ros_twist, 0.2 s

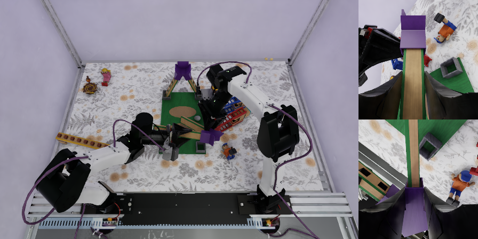R 264 -91 140, -21 42 -88, 41 -78 -47, 25. L 225 -13 158, 2 -99 -17, -62 12 -78, 31. Camera -169 11 944, 51 1 -86, 1 -100 -1

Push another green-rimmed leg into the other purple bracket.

right_twist: {linear: {x: 0.000, y: 0.000, z: 0.000}, angular: {x: 0.00, y: 0.00, z: 0.00}}
right_gripper: {position: 0.000}
left_twist: {linear: {x: -0.005, y: -0.013, z: 0.001}, angular: {x: -0.01, y: 0.00, z: -0.02}}
left_gripper: {position: 0.000}
